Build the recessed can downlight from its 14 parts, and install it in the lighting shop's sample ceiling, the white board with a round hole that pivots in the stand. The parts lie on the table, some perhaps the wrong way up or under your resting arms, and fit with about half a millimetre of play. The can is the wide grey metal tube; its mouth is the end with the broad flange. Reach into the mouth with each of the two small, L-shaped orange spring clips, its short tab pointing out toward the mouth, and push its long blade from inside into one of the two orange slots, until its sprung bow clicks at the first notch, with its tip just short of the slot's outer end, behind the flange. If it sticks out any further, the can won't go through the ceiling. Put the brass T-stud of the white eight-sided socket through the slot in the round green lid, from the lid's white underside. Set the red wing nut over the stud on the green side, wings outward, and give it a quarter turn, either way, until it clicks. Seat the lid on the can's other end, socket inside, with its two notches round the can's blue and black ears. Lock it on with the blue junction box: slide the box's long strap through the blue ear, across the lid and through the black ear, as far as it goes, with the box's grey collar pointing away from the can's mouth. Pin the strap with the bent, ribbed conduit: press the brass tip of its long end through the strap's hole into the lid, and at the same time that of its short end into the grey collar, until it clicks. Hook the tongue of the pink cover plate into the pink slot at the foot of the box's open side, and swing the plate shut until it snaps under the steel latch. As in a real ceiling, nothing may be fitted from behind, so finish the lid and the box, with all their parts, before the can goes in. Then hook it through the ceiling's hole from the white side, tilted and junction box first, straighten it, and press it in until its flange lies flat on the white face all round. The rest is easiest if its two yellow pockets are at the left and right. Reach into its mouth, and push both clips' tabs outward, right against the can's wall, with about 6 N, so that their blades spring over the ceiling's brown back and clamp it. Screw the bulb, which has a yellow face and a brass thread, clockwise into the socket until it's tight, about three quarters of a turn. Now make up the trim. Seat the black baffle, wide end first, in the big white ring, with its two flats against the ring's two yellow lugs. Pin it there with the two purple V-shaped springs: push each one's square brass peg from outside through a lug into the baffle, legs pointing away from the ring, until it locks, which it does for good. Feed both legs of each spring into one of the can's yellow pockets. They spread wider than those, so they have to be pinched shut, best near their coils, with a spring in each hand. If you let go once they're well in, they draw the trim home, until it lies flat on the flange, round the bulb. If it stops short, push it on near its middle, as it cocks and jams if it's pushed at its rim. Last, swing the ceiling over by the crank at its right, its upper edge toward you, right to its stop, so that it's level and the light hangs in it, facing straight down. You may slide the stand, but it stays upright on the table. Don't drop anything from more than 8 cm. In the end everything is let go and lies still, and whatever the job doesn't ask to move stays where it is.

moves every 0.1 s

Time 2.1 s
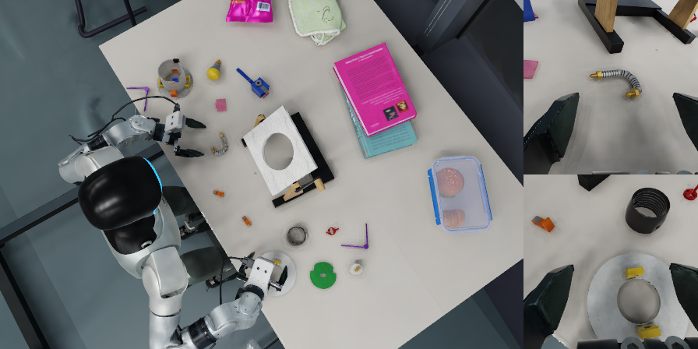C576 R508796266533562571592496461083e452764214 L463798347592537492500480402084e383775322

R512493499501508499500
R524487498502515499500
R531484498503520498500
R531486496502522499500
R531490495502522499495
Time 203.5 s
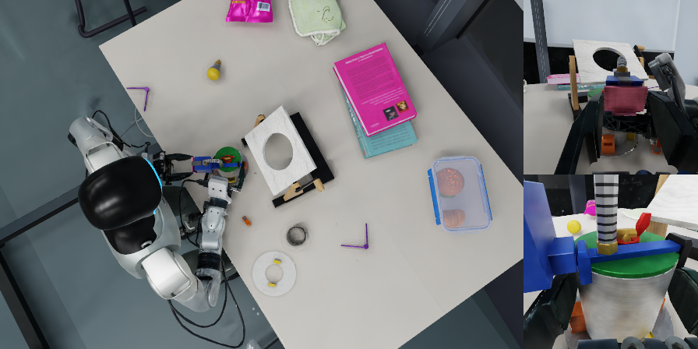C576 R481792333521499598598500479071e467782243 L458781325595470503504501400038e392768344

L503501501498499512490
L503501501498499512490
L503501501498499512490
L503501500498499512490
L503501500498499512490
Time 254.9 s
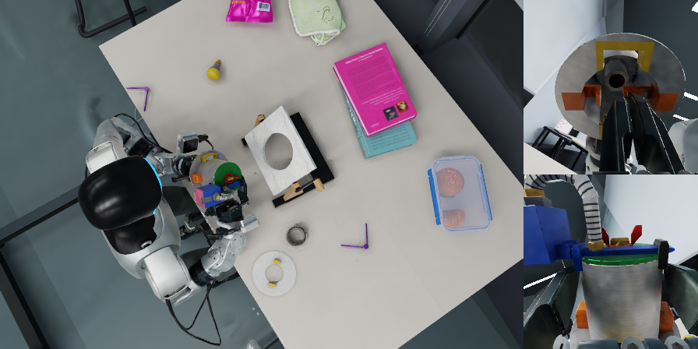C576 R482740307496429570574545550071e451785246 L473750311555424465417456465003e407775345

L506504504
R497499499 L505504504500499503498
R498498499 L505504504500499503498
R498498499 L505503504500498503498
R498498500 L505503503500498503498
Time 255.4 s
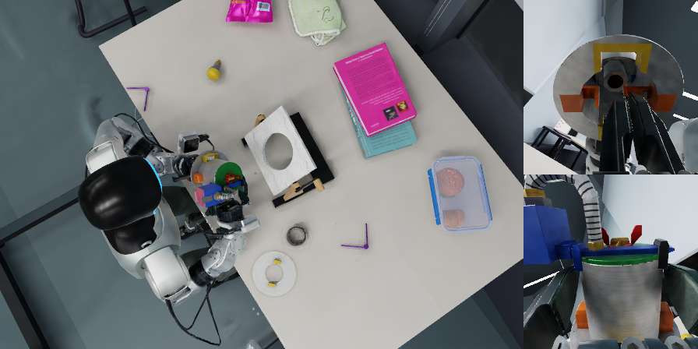C576 R483740307496429571574546549071e451785246 L473750311555424465417456465003e408775345

R498498500 L504503503
R498498499 L504503503
R498498499 L503502503
R498498499 L503502502
R498499499 L502501502
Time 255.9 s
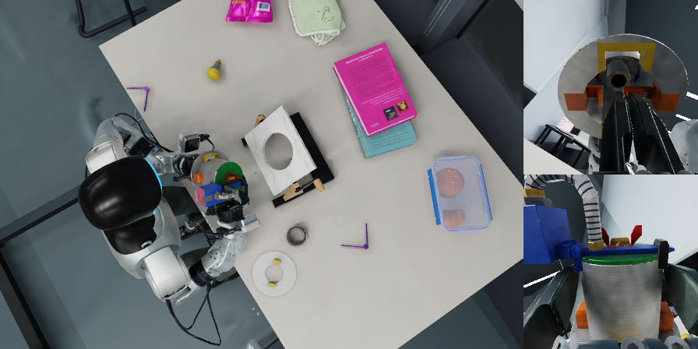C576 R483740307496429571574545549071e451785246 L474750312557426465418455464003e408775346

R498499499
hold
hold
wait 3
L501499500499500499498
hold
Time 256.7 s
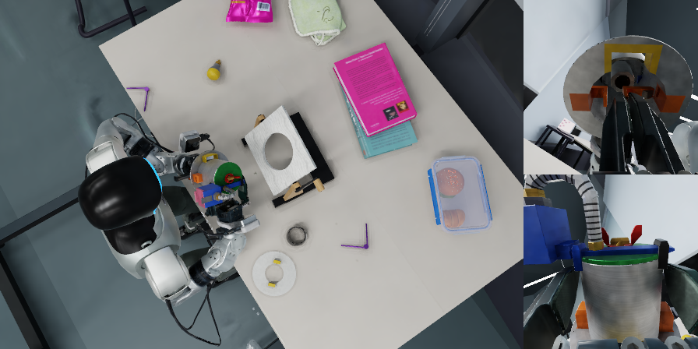C576 R482740307496429570574545550071e451785246 L474750312557425466419454464003e408775345

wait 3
L499499499
L498498499
L496497498
L494496497
L492496495
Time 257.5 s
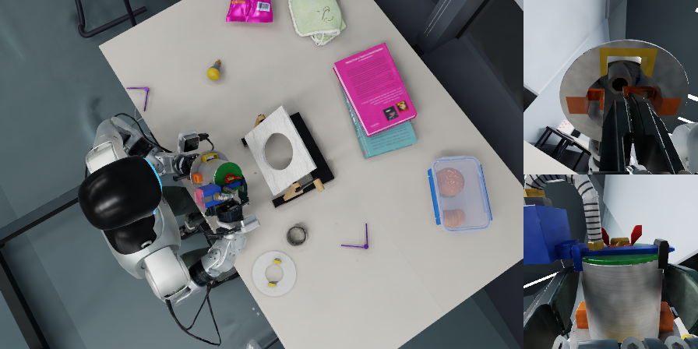C576 R482740307496429570574545550071e451785246 L474749312557425466419455463003e407775345

L492496495
L491495494
L490495493
R502501501 L492495494
R502502501 L493495494500503497498
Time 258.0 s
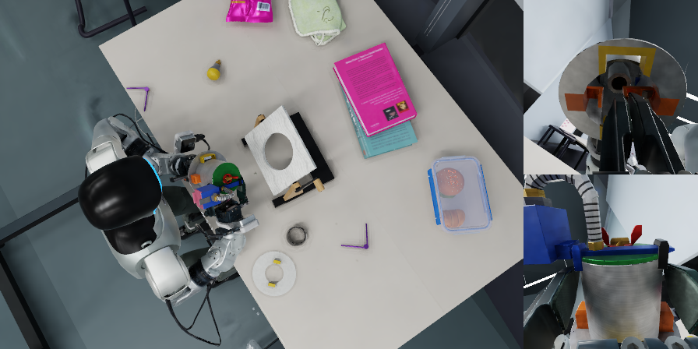C576 R481739307494428569574544552071e451785246 L472749312559426467420453462003e405775345

R503502501 L494496495500503497498
R503502501 L494496495500503497498
R502502501 L494496495500503497498
R502501501 L494496495500503497498
R502501501 L494496496500502497498
R502502501 L495496496500502497498
R502502501 L495496496501502497498
R503501501 L495496496501502497498
R503501501 L496496497501502497498
R503502501 L496496496501502497498
R503502501 L496497496501502497498
R503502501 L496497496500502497498
R503502501 L496497496500502497498
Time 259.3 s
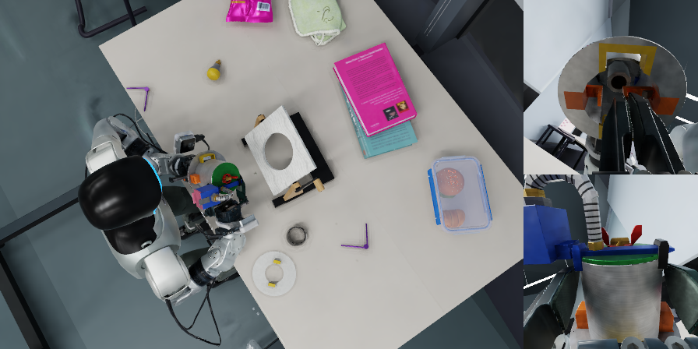C576 R481739307494428569573543552071e451785246 L472749311559426467420453463003e405775345

R503502501 L496497497
R503502501 L496497497
R503502501 L496497497
R503502501 L496497497
R503502501 L499499498
R503502501 L501500499
R503502501 L503501500
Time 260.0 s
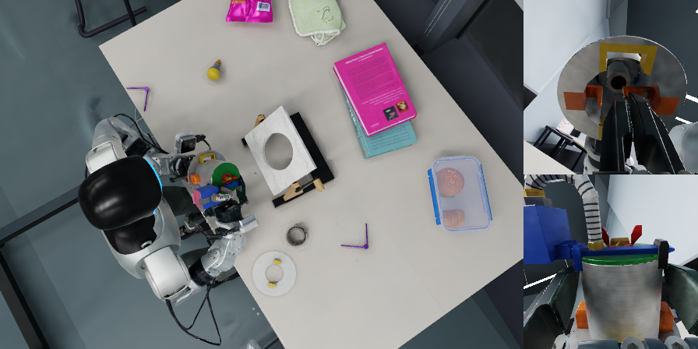C576 R481739307494428569573543552071e451785246 L472749311557425467419454464003e406775345

R503502501 L505503501
R502502501 L506504502
L507505502
L505504502
R497499499 L505503503
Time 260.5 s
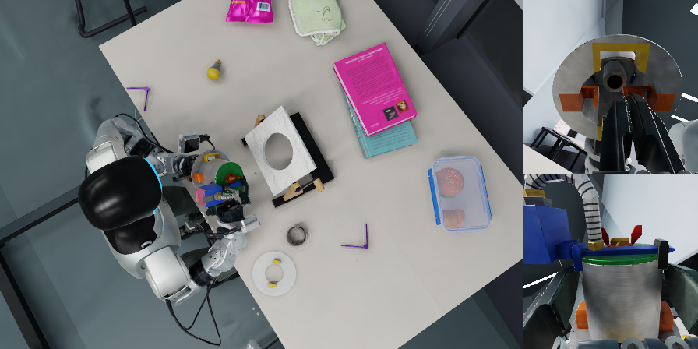C576 R483740307497429570575545549071e451785246 L473750311555424465417456466003e408776345

R496499499 L504502503
R496499499 L504502503
R497499500 L504502503
R497499500 L504502503
R497499500 L504502503500498502498
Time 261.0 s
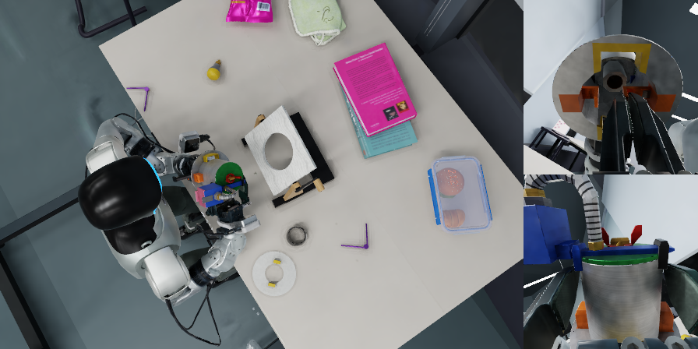C576 R483740307497429570574545549071e451785246 L473750311554424465417457466003e408776345

R498499500 L504502503500498502498
R498499499 L504502503
R498499499 L503501502
R499498499
R500497499
R500498499
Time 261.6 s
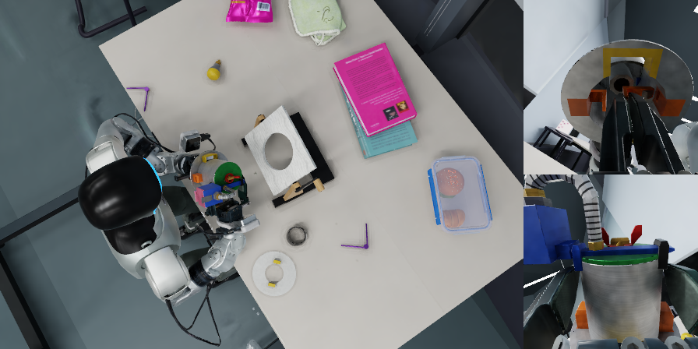C576 R482740307496429571574545550071e451785246 L475750312556425466418455464003e408776345

hold
hold
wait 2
L498502499
L497504499
L497504499
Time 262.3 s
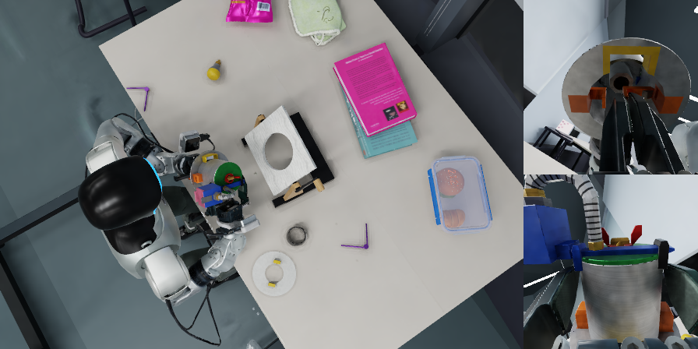C576 R482740307496429570574545550071e451785246 L474750312556425466418455464003e408776345

L498502499
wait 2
L499500498
L498499497
L498498498
L499498499
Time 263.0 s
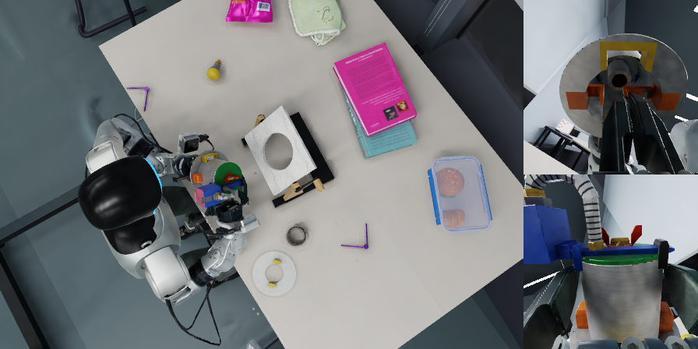C576 R482740307496429570574545550071e451785246 L474750312556425466418455464003e407776345

hold
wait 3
L500498499
hold
hold
L499499499
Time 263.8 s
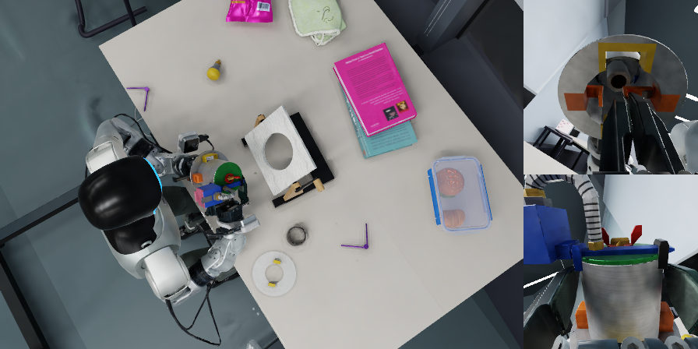C576 R482740307496429570574545550071e451785246 L473750312556425466418455464003e407776345

L497498498
L497498499
hold
hold
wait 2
L498499499
